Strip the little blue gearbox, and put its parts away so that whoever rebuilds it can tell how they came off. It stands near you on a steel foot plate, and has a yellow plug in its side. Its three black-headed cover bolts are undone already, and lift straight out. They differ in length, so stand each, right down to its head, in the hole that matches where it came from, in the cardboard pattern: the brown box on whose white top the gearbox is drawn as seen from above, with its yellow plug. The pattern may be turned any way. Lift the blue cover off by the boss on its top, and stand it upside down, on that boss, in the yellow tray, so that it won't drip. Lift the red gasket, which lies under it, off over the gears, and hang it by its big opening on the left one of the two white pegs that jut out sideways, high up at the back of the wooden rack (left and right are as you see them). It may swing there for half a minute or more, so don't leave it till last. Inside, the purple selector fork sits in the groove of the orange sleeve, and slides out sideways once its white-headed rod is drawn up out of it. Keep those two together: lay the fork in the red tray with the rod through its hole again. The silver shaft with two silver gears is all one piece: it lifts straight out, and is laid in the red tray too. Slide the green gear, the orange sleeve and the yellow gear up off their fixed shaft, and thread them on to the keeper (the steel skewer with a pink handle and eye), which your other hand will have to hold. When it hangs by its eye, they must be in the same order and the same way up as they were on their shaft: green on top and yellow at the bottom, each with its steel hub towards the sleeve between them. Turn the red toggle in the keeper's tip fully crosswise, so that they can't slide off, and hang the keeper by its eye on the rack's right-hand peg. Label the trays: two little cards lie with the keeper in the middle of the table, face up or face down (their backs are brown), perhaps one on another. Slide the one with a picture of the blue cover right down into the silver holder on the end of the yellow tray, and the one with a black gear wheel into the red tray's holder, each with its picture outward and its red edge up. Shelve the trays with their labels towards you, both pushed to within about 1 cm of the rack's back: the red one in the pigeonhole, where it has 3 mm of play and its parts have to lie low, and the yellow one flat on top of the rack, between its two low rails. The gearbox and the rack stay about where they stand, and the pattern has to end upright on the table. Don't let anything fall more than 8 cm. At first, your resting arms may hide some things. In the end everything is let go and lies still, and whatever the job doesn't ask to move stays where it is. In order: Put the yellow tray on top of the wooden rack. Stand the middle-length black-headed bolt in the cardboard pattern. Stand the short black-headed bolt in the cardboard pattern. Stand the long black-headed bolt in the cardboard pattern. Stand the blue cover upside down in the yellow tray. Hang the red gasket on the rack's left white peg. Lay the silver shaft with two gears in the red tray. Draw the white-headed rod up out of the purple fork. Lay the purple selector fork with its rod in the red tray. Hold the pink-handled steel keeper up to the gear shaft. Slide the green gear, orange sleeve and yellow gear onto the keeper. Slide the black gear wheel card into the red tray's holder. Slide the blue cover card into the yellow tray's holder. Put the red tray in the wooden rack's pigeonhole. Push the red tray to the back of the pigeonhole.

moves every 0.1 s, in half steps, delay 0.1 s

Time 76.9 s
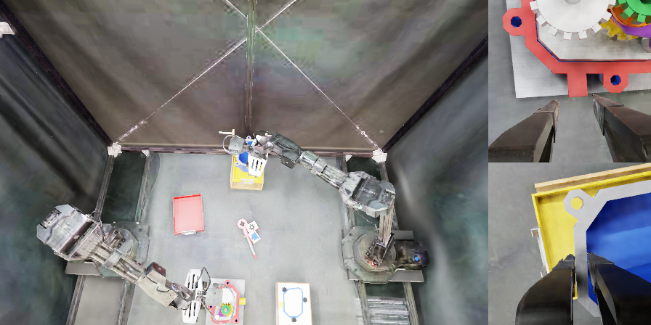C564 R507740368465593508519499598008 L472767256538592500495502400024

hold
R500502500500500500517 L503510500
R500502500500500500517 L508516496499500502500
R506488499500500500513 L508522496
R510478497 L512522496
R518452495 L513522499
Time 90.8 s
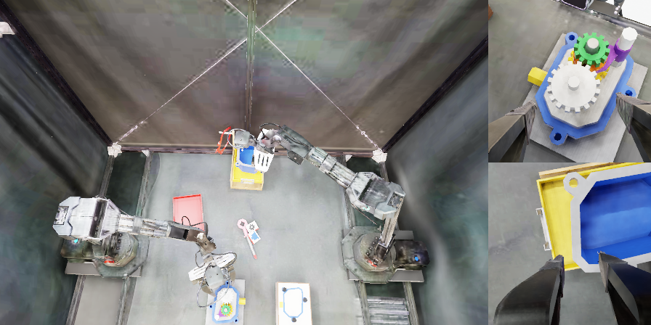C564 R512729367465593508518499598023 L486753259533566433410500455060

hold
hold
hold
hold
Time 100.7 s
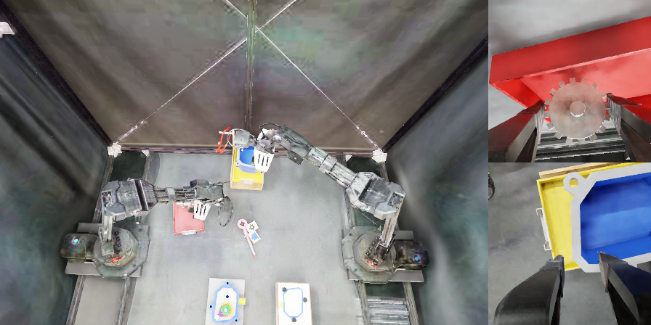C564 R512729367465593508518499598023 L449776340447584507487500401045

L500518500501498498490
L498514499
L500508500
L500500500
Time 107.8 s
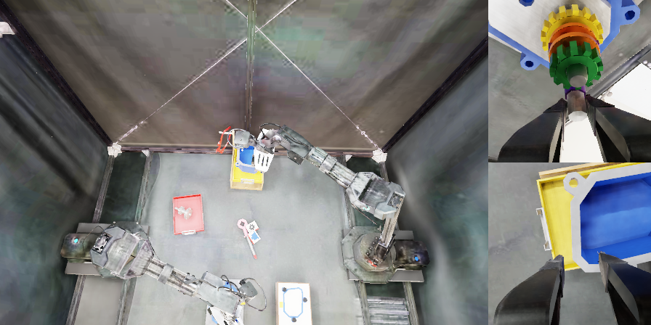C564 R512729367465593508518499598023 L481759240479597484561500421013

L500498500500500500488
L501498498500502500488
hold
hold
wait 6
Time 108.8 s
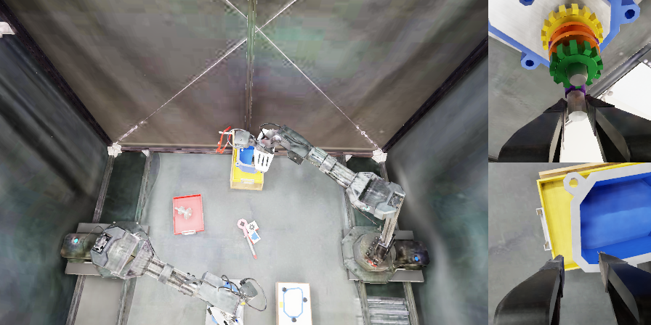C564 R512729367465593508518499598023 L481759240479596484561501421013

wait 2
L498488499
L500472500
L498466499
L501462498
L496468495
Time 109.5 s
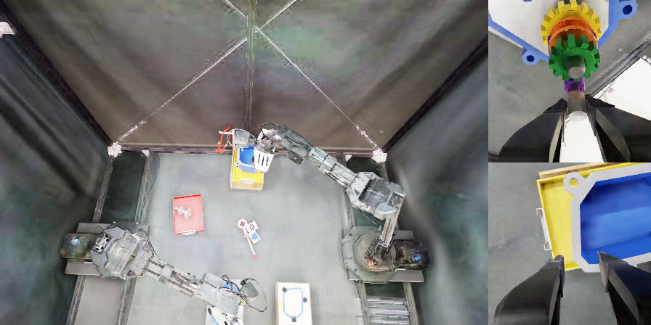C564 R512729367465593508518499598023 L482757240478596485560501420013

L492476494
L490480493
L488480489
L489486492
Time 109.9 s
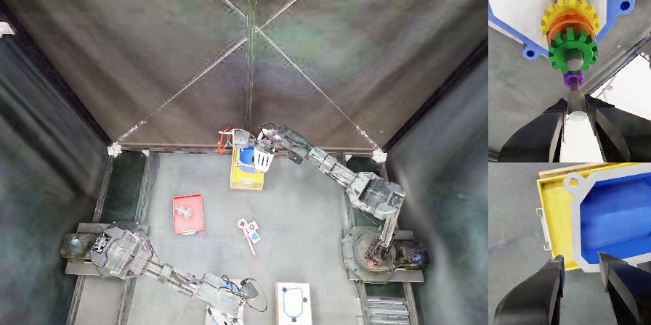C564 R512729367465593508518499598023 L481755240478596485561502420013

L487492494
L487494494
L489492492
L489490492
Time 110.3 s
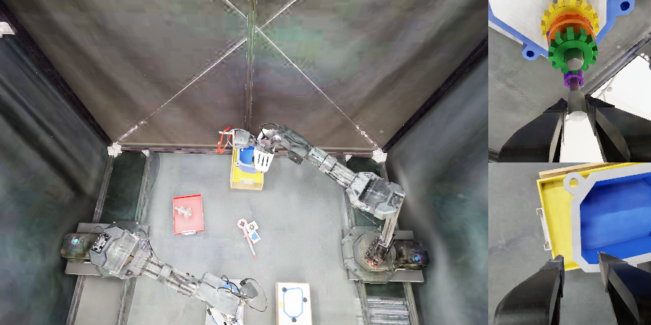C564 R512729367465593508518499598023 L481755240478596485561501421013

L489488492
L490488493
L489490492
L490490493
L492494494
L493498495
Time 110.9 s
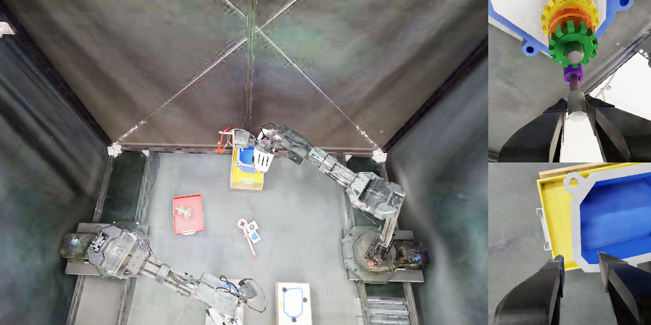C564 R512729367465593508518499598023 L480754239479597485561501421013

L502498504
L504498508
L504500508
L504500505
L504500508
L504500505
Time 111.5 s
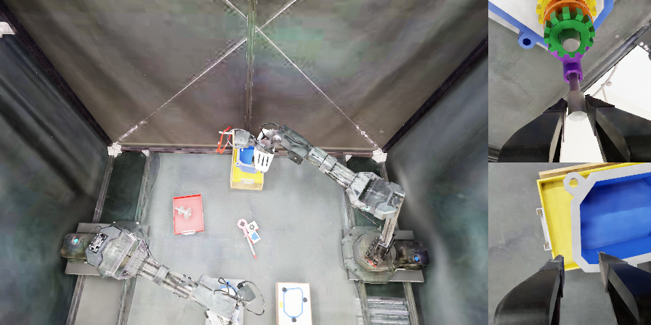C564 R512729367465593508518499598023 L480754238479596484560501420013

hold
hold
hold
hold
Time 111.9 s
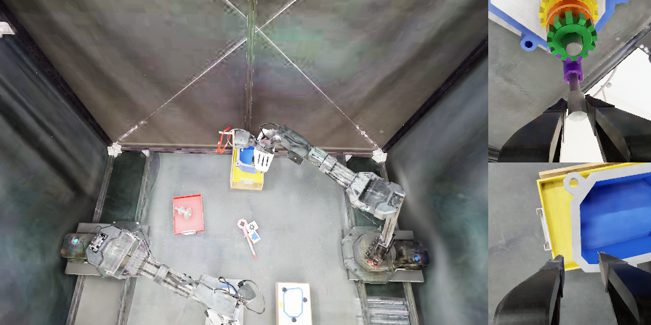C564 R512729367465593508518499598023 L480754239479596485561501420013

L500500500500500500514
L500500497500500500513
L500500497500500500510
hold
hold
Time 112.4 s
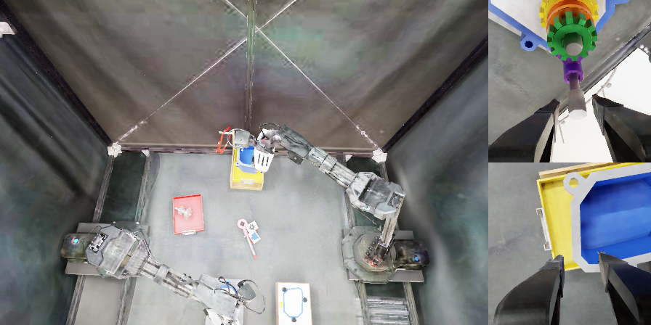C564 R512729367465593508518499598023 L480754239479596485561501421024

hold
L500516500
L500532500
L497544500
L497550500502502501500
L496542502
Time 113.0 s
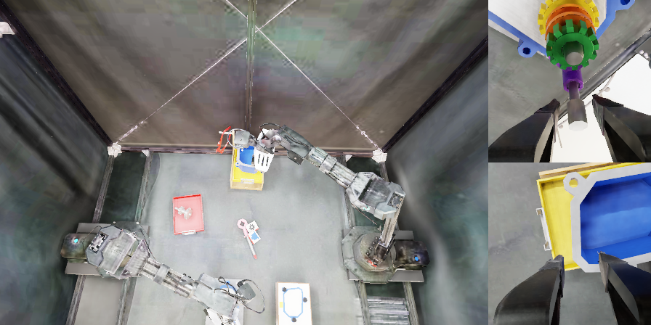C564 R512729367465593508518499598023 L480757239481597484562499421024

L496532502
L494524501
L494522501
L494522501
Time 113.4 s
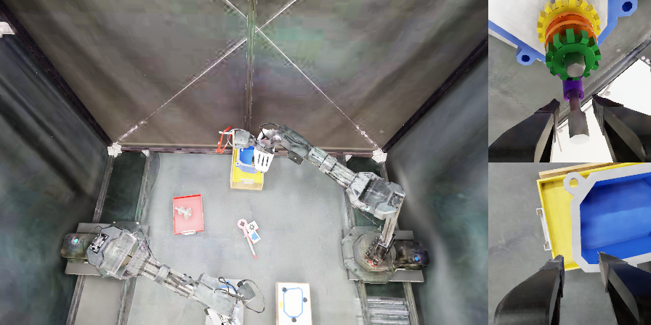C564 R512729367465593508518499598023 L480759239481597484562499421024

L494522501
L496516499
L499510502
hold
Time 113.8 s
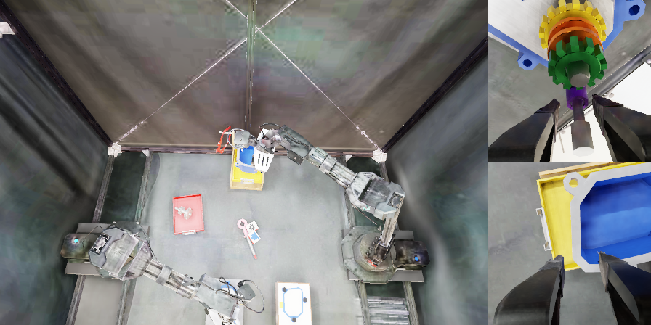C564 R512729367465593508518499598023 L480761239479597485561501421024

hold
hold
hold
L500500500500500500477
L500500500501500498477
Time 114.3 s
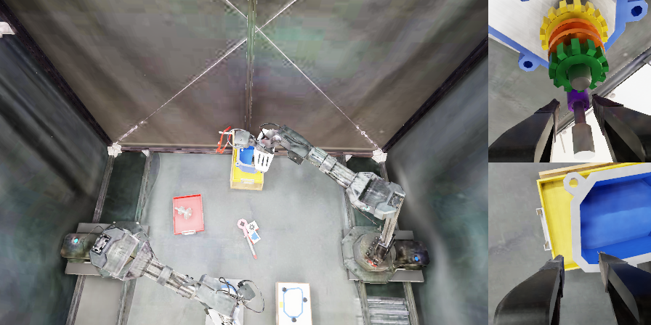C564 R512729367465593508518499598023 L480762239479597485561501421020

L500498497500500500486
L500498500500500500486
L500500500501500498486
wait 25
L490498490
L478500482
L472500478
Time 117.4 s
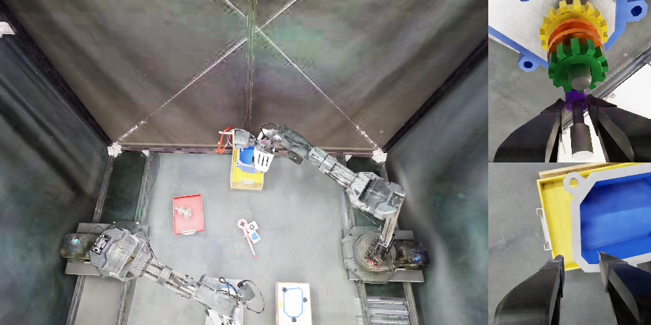C564 R512729367465593508518499598024 L480762239480597485561501421016

L466498471
L468482475
L477458481
L480438525512480501490
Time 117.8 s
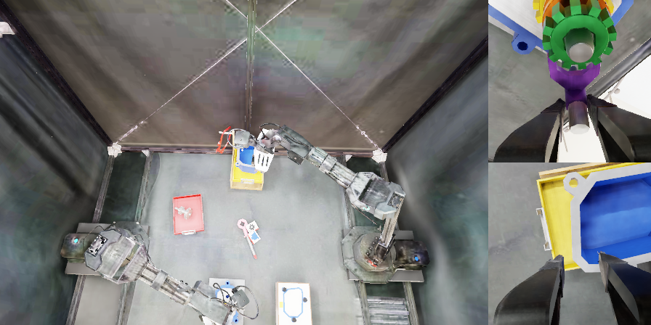C564 R512729367465593508518499598024 L474762236478597487560503420016

L476428561523464502490
L476450593532454503490
L477476611538450502490
L481492621539448501490
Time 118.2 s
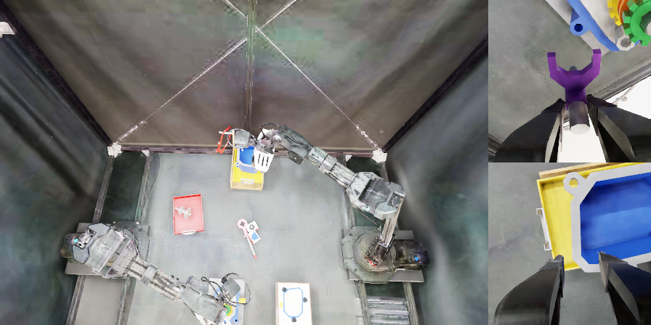C564 R512729367465593508518499598024 L470755246477597498574516435016

L478496621542448500490
L476498620542448500490
L476498620542446500490
L477500619543446498490
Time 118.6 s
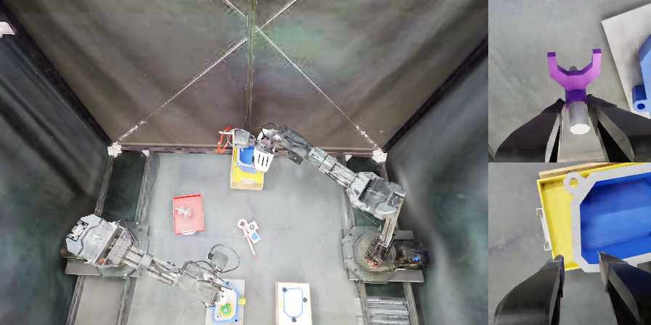C564 R512729367465593508518499598024 L466756266474595516590530468016

L477500619544448497490
L476500618544448497490
L476500618544448497490
L474500616545448495490
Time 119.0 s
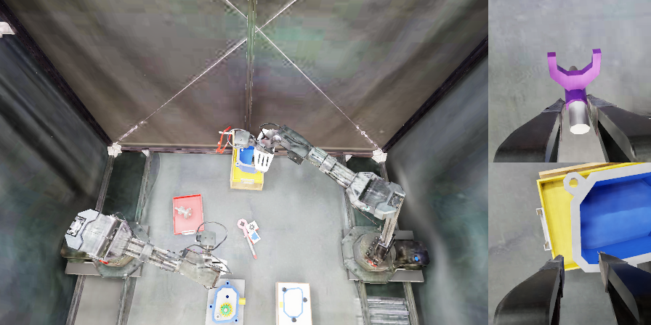C564 R512729367465593508518499598024 L462758286467589531594533506016

L474500616547450496490
L472502615547450496490
L472504615547450499490
L470508616549452500490
